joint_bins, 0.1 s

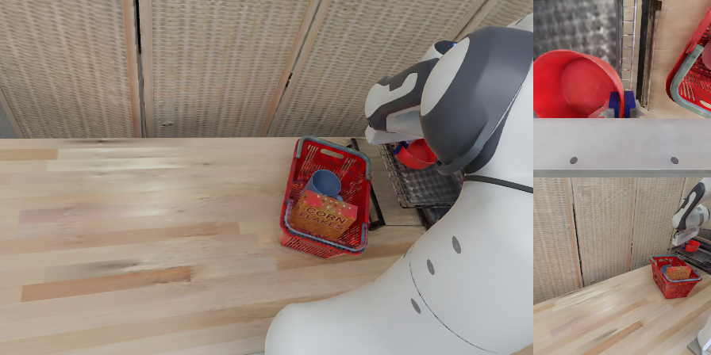R joints -19 11 -16 -130 -14 147 23, 450 -333 194, 0 -22 -97, 0 97 -22, 5. Camera -16 245 806, 51 -29 -81, -17 -96 24

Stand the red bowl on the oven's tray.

127 129 128 129 129 129 127 0
